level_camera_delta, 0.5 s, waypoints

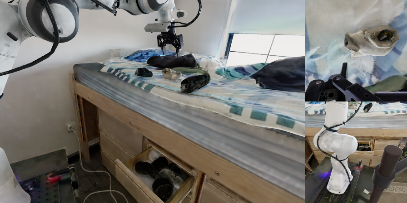R 105 80 840, 25 94 21, -71 3 71, 88. Camera 177, 2 39 92, 100 -6 0

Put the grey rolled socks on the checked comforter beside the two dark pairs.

R500499502501499500499
